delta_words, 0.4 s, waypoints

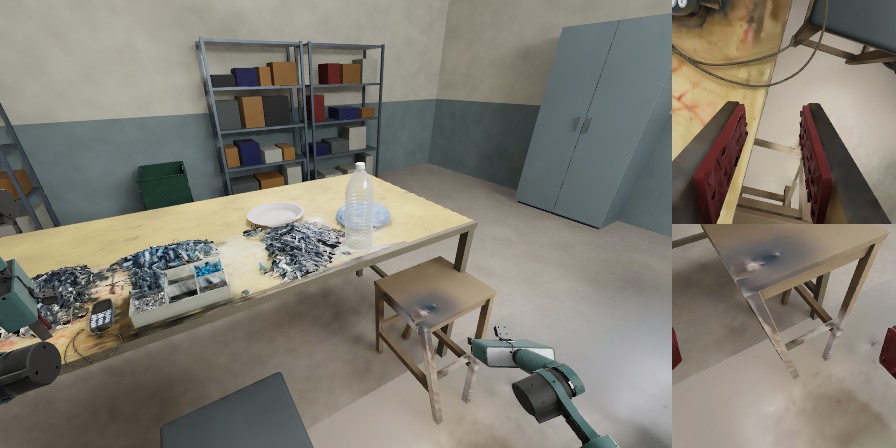R 406 649 564, 0 58 81, 100 2 -2, 86. L -628 471 451, 7 99 8, 70 0 -72, 22. Base. Head 0 26. Camera 582, -1 45 89, 100 1 0

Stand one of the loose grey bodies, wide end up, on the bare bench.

R right 0 L right 0 B520505483
